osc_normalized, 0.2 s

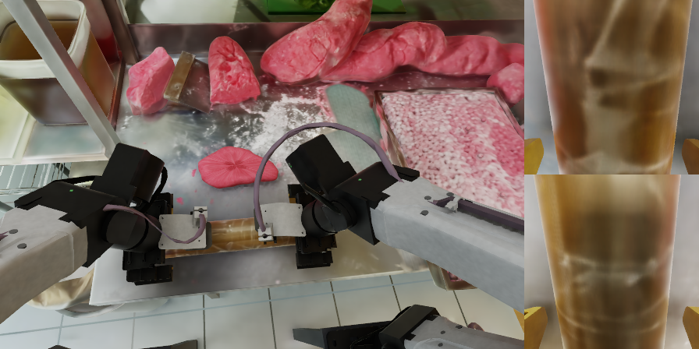R 210 -108 32, 14 17 -98, 99 0 14, 89. L 208 135 30, 13 -16 -98, -99 -1 -13, 88. Camera 58 5 561, 45 -9 -89, -10 -99 5

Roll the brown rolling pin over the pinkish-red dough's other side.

[0.001, -0.004, 0.000, 0.000, 0.000, 0.000, -0.90, 0.001, 0.003, -0.002, 0.000, 0.000, 0.000, -0.91]
